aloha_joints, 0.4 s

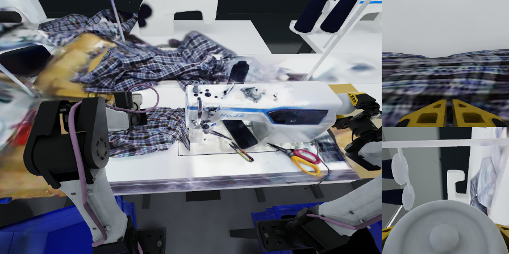R joints -52 119 53 75 -59 97, 395 -523 179, 99 12 8, 8 1 -100, 79. L joints 5 117 61 11 4 4, 492 280 20, 70 -1 -71, -2 -100 0, 5. Camera 20 83 596, 56 -5 -82, -6 -100 3
[0.089, 2.042, 1.059, 0.190, 0.071, 0.074, 0.05, -0.905, 2.084, 0.921, 1.312, -1.027, 1.696, 0.84]

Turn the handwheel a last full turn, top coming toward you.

[0.089, 2.042, 1.059, 0.190, 0.071, 0.074, 0.05, -0.909, 2.045, 0.894, 1.173, -1.011, 1.618, 1.00]
